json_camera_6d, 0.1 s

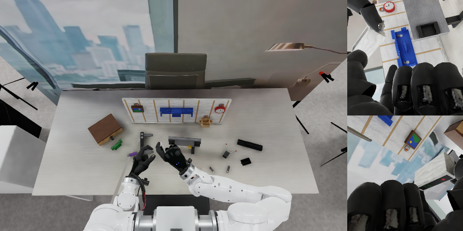R -48 161 1019, -57 -23 79, 33 82 47, 54, tips -34 -112 199, -22 -181 200, -19 -118 105, -9 -115 98, 5 -116 88. L -103 189 1040, 84 -55 -6, -28 -52 81, 40, tips -27 129 203, -19 174 196, -13 122 113, 1 121 103, 13 122 90. Camera 1233, -2 -45 -89
{"right": {"position": [-0.048, 0.161, 1.019], "rotation": [0.754, -0.528, 0.391, 0.326, 0.818, 0.474], "gripper": 0.054, "thumb": [-0.034, -0.112, 0.199], "index": [-0.022, -0.181, 0.200], "middle": [-0.019, -0.118, 0.105], "ring": [-0.009, -0.115, 0.098], "little": [0.005, -0.116, 0.088]}, "left": {"position": [-0.103, 0.189, 1.040], "rotation": [0.473, 0.658, 0.587, -0.279, -0.520, 0.807], "gripper": 0.040, "thumb": [-0.027, 0.129, 0.203], "index": [-0.019, 0.174, 0.196], "middle": [-0.013, 0.122, 0.113], "ring": [0.001, 0.121, 0.103], "little": [0.013, 0.122, 0.090]}}

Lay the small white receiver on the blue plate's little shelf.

{"right": {"position": [-0.045, 0.147, 1.004], "rotation": [0.757, -0.547, 0.358, 0.348, 0.801, 0.488], "gripper": 0.011, "thumb": [-0.034, -0.112, 0.199], "index": [-0.022, -0.181, 0.201], "middle": [-0.019, -0.118, 0.105], "ring": [-0.009, -0.115, 0.098], "little": [0.005, -0.116, 0.088]}, "left": {"position": [-0.116, 0.178, 1.034], "rotation": [0.333, 0.656, 0.677, -0.288, -0.613, 0.736], "gripper": 0.043, "thumb": [-0.027, 0.129, 0.203], "index": [-0.018, 0.173, 0.196], "middle": [-0.013, 0.122, 0.113], "ring": [0.001, 0.121, 0.103], "little": [0.013, 0.122, 0.090]}}
